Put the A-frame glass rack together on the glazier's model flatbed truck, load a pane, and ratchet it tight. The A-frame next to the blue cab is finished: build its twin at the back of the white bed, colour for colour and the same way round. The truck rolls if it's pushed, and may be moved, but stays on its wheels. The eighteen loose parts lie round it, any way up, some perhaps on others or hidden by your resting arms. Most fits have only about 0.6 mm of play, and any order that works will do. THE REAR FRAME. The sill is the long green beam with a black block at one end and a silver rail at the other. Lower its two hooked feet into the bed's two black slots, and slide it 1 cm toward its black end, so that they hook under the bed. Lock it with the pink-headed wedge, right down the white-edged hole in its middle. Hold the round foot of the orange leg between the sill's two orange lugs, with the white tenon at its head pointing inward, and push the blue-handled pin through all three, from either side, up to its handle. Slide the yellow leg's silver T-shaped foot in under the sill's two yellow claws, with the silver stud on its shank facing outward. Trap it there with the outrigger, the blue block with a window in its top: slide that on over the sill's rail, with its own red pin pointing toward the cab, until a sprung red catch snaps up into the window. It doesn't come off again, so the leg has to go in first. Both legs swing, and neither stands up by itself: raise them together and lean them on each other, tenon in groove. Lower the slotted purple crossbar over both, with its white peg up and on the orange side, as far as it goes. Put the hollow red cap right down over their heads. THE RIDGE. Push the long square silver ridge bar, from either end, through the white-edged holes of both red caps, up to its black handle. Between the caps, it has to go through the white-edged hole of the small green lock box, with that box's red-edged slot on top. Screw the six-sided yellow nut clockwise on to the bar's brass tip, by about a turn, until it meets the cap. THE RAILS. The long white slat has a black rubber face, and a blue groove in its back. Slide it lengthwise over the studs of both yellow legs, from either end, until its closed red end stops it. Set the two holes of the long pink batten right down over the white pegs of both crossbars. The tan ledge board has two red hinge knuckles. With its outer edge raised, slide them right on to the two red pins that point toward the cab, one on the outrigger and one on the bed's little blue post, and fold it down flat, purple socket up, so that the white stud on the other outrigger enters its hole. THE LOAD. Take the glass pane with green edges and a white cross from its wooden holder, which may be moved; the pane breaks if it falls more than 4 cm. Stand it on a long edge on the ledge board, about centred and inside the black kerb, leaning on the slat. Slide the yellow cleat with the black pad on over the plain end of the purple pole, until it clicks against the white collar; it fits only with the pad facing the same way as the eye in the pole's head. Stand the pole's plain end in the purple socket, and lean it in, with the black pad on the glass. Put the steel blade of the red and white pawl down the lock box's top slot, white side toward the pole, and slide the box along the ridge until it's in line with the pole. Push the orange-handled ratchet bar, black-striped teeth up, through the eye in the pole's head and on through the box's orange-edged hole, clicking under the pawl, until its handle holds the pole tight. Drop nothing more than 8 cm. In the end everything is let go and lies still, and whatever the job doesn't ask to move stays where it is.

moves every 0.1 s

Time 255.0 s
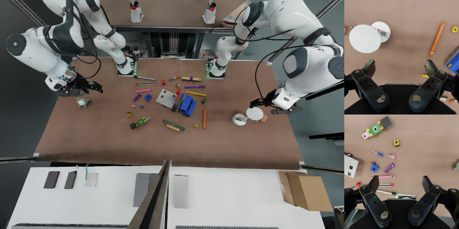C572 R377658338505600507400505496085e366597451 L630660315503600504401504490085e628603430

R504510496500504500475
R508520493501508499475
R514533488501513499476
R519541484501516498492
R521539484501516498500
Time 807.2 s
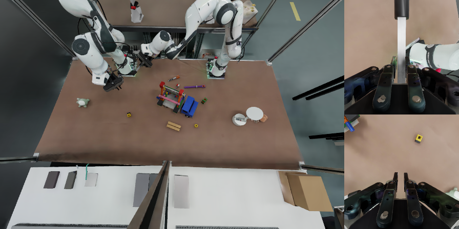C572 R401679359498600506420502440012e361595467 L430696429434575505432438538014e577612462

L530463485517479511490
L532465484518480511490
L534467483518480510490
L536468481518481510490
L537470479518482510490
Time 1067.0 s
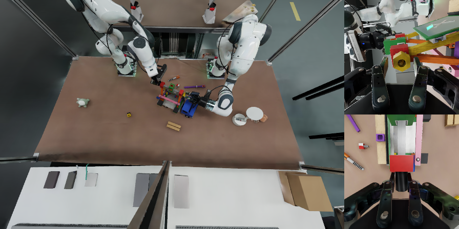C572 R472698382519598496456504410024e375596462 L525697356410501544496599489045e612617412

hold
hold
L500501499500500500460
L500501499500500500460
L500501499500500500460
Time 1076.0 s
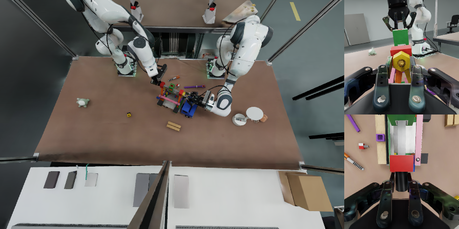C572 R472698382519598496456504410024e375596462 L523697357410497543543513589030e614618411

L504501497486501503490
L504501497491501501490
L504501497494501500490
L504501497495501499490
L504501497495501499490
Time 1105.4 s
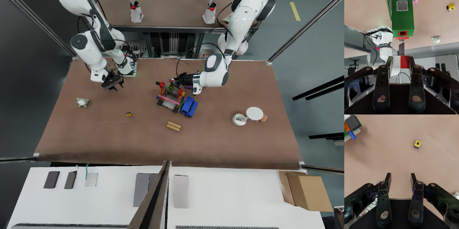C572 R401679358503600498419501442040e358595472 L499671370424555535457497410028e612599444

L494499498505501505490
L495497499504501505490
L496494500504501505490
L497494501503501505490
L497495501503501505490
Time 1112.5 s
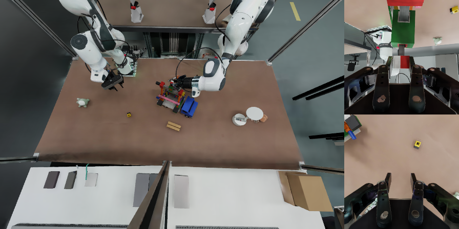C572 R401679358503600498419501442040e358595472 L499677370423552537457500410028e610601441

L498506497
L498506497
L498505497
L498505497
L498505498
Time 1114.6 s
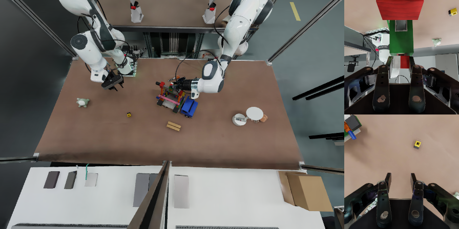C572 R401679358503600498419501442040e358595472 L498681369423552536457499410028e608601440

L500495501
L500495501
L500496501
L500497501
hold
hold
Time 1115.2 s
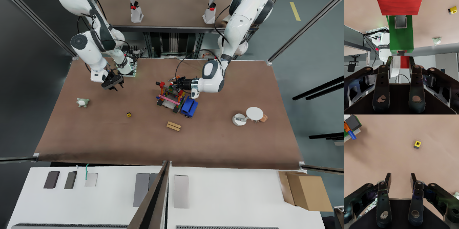C572 R401679358503600498419501442040e358595472 L498680369422552536457498410028e608601440

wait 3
L500503500
L500504499
L500506499
L500508499
L500510499
L500512500
L500512500
L500512500
L500511499
L500511499
L500510499
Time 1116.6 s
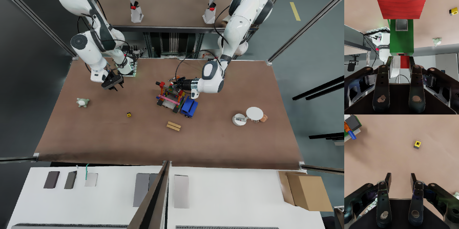C572 R401679358503600498419501442040e358595472 L498682369423552537457500410028e608601440

L500507499
L500503499
L501503499
L501503499
L501501499
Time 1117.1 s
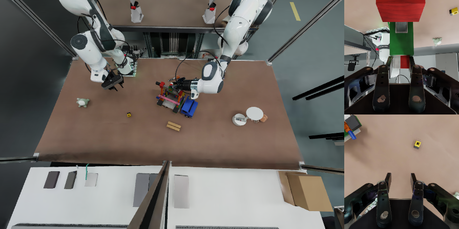C572 R401679358503600498419501442040e358595472 L498682369422551537457499410028e608602439

L501499499
L500499500
L499499500
L498499501
L497500501
L496499501
L495499502
L494499502
L493499503
L493499502
L494499502
L495499501
L495499501
L495499501
L495499501
L495499501
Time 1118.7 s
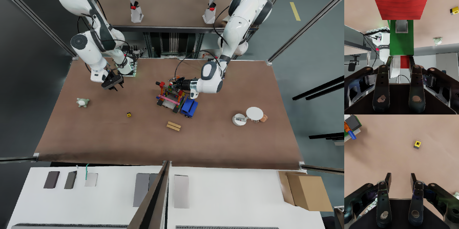C572 R401679358503600498419501442040e358595472 L497682370422551537457499410028e608602439

L496499500
L497499500
hold
hold
hold
hold
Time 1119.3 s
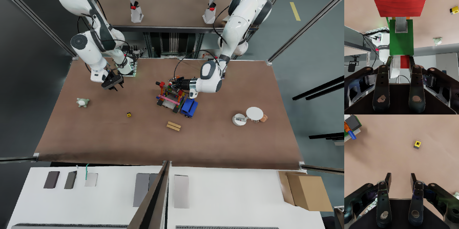C572 R401679358503600498419501442040e358595472 L496682370423552536457498410028e607602440

L500499499501499500516
L500499499500500500516
L500499499500500500516
L501499499500500500511
hold
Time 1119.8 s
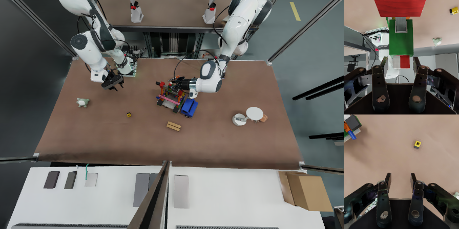C572 R402679358503600498419501442040e358595472 L496682370423552536457499410044e608602440

hold
R508500508500498500500 L509493495
R517500516500496500500 L518488492
R527500526500494500500 L531485489500500499500
R534499534500493499500 L542483489499501498500
R534497535500493499500 L546483493499502497500
R534496537500494499500 L551485497498502493500
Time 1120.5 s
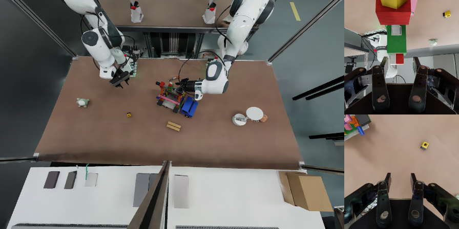C572 R411680366501600498424500435040e358595474 L504679364423554534459498409044e610601440

R534496538500494498500 L553489501497502490500
R535497540500493498500 L555491503496502488500
R536498541501493498500 L557493505495502488500
R537498541501493498500 L559496507495502487500
R538498541501493498500 L560498508496502487500
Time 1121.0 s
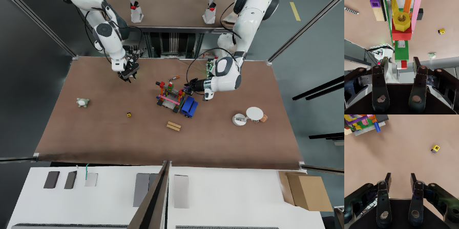C572 R423679377501600497430499428040e356595478 L519677359431565530458497409044e615599443

R538497541502493498500 L560499509496501487500
R539497541502494498500 L560499509496501487500
R538497541502494498500 L559499509495501486500
R538498541502494498500 L559499509495501486500
R538499540502493498500 L559499509495501486500
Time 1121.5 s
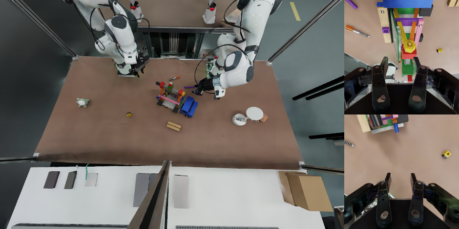C572 R437679389501600497438498422040e356595479 L538677357443579524458498409044e620597449

R538500540502493498500 L559499509495501486500
R539504536502493498500 L560500509496501486500
R542508532502493498500 L560500509496501486500
R544511529502494498500 L560500509496501486500
R546517523503494499500 L558500509496501487500
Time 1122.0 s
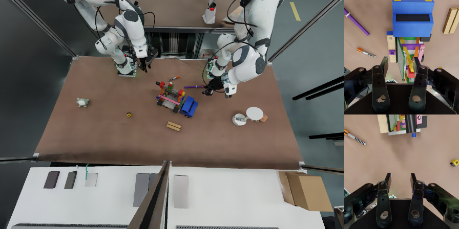C572 R450680401502600496447498415040e357595480 L556677354458589518458498409044e625595454

R549522518503494499500 L555500510496501487500
R550526514504493500500 L554500510496501487500
R552528510504493500500 L548500511497501489500
R553528507504493500500 L543500512498501491500
R554527505504493500500 L540500512498501491500
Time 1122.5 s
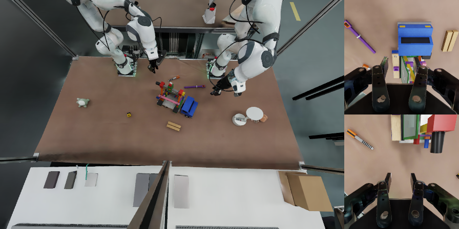C572 R464689407502600496455497411040e365595474 L572677352471595511457498410044e628595458

R555527505504493500500 L537501512499501492500
R555527505504492500500 L533500512499501493500
R555528505503492500500 L531500512499501494500
R554528504503491500500 L528500513500501494500
R553528503503490500500 L526500513500501495500
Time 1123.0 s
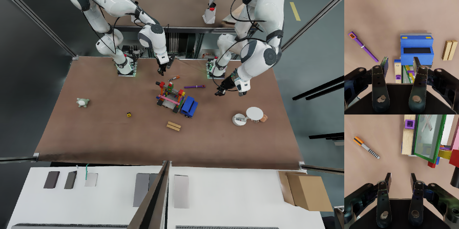C572 R481701409503600498463499407040e379596465 L580677351478597508457498410044e629595459

R553528502502490501500 L525500513500501495500
R553529502502490501500 L521500514500500496500
R553530501501490501500 L518500514501500497500
R553530500501489501500 L515500515
R552531499500489502500 L514500514
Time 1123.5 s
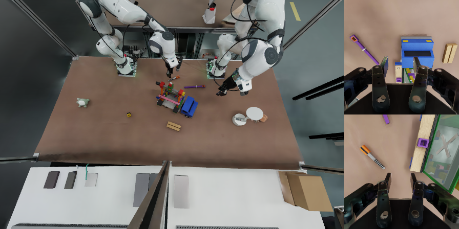C572 R495709412504600500472501404040e391600458 L582677351479598508457498410044e630595460

R552531499500489502500 L514501514
R552532499500489502500 L514500514
R553532499500489501500 L511500512
R553533499499489501500 L508499509
R553533499499489501500 L504499505
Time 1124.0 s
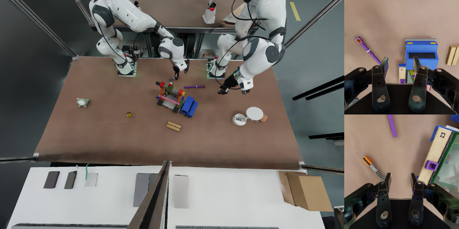C572 R512721413504600500483501401040e405608451 L586677354481598509457500410044e631595463

R549531500499490501500 L501500502
R547529500500490501500
R544527499499491501500 L498501498
R542526499499491501500 L498501498
R541526499499491502500 L498501497
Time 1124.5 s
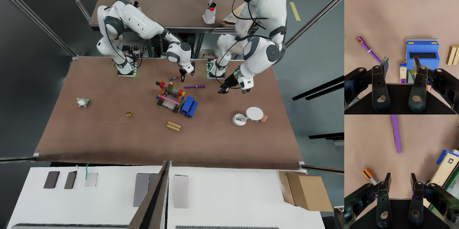C572 R526729414504600501491501400040e417618447 L586677355481598509457500410044e632595464

R540526500499491502500 L498501497
R539527501500491502500 L498501497
R538528501500491503500 L498501497
R537528501499491503500 L498501497
R536528501499492503500 L498501497
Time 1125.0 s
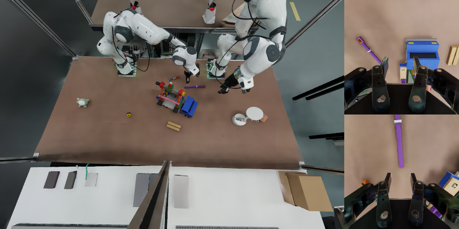C572 R537737415505600501499501400040e426628445 L586677355481598509457500410044e632595464

R535528501499492502500 L498501497
R534528501499492502500 L498501497
R529527501499493503500 L499500497
R525526500499495503500 L499499497
R523525500499496503500 L499498497
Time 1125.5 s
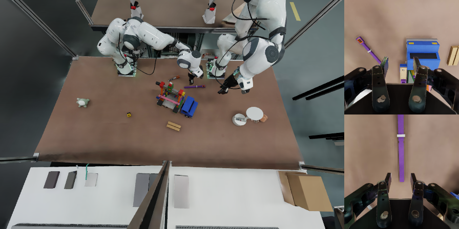C572 R546744416504600502504501400040e433639444 L586678355481598509457500410044e631595463

R521524500499497502500 L499498498
R516524500499497502500
R511524500498497502500
R507522500498497503500
R506520500498497503500
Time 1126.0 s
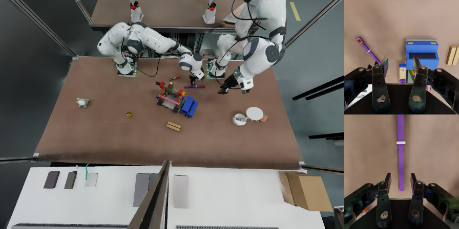C572 R550751416504600502504502400040e436647444 L586677354481598509457500410044e631595463

R506515499498497502500
R505514499498497502500
R504515499498497502500
R504516499498497502500
R504516499498497502500
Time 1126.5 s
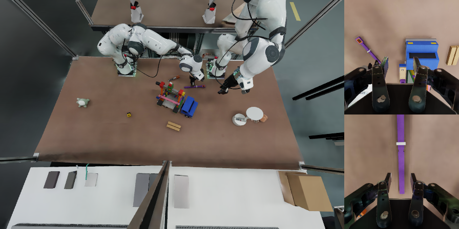C572 R550754416504600503504503400040e437649444 L586677354481598509457500410044e631595463

R504514499497497502500
R504512499497496502500
R505509499497496501500
R505508499498497501500
R505508499498497501500
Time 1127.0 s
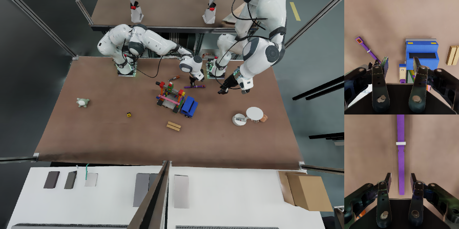C572 R550755416504600503504502400040e438651444 L586677354481598509457500410044e631595463

R505508499498497501500
R504508499498497501500
R503505499
R501502499
hold
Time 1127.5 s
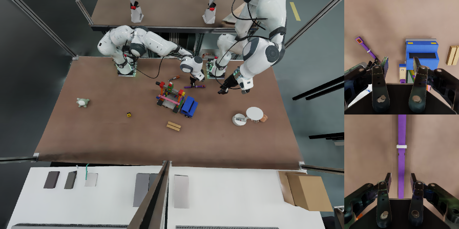C572 R552758416503600501507501400040e439654445 L586677354481598509457500410044e631595463

R499497499
R498497499
R498498500
R498499501
R498500501
R498500501
R498500501
R498500501
R498500501
R498500501
R498500501
R498500501
R498500501
R498500501
hold
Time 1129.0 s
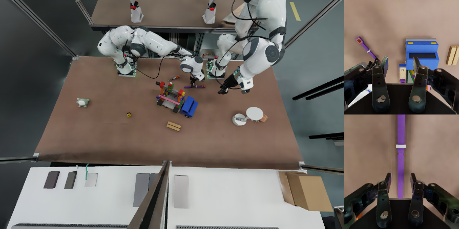C572 R552757416503600501507501400040e439654445 L586677354481598509457500410044e631595463

hold
R499498500
R500498500
R500498500
R500502500
R499506500
R499509500
R501508500
R502509500
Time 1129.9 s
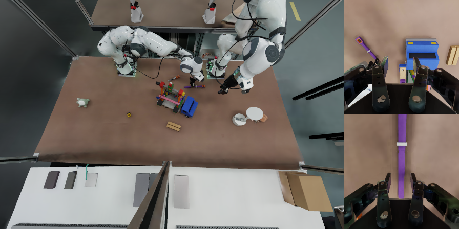C572 R550759416501600501507501400040e439654445 L586677354481598509457500410044e631595463

R504510499
R504512499
R505513499
R505511498
R506510498
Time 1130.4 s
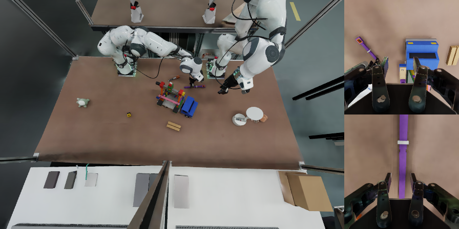C572 R550760417501600501508501400040e439654445 L586677354481598509457500410044e631595463

R506509497
R507508497
R507508497
R507508498
R506507498
R505506498
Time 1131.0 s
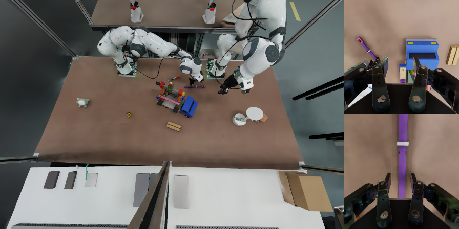C572 R550762417502600501507501400040e439655444 L586677354481598509457500410044e631595463

R505503498
R504500498
R504498498
R503498499
hold
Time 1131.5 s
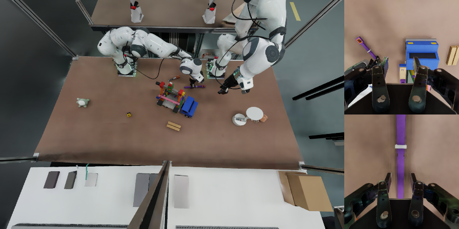C572 R552762416503600501507501400040e440656444 L586677354481598509457500410044e631595463

hold
R498500501
R498500502
R498500502
R498499501
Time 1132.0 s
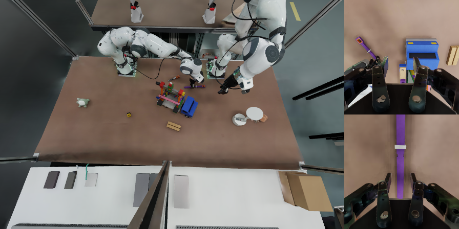C572 R552763416503600501507501400040e440656444 L586677354481598509457500410044e631595463

R499499501
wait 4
R500502500
R500503500
R500505500
R500507500
R500506500
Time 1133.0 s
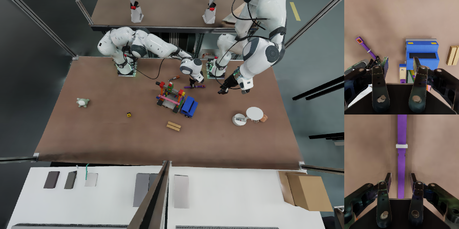C572 R551763416502600501507501400040e440657444 L586677354481598509457500410044e631595463

R501504499
R502503499
R502501499
R502501499
R502501499
R502502499
R501501499
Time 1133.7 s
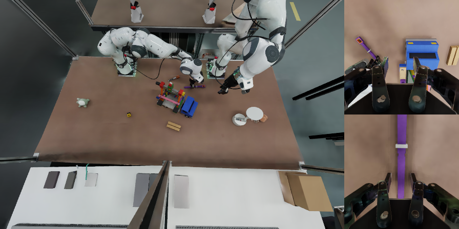C572 R551764416502600501507501400040e440657444 L586677354481598509457500410044e631595463

hold
hold
hold
hold
hold
hold
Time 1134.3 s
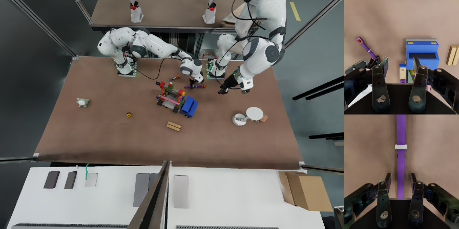C572 R551764416503600501507501400040e440657444 L586677354481598509457500410044e631595463

R500500500500501500460
R500501501500501500460
R500501501500501500461
R500500501500501500478
R499500501500501501487
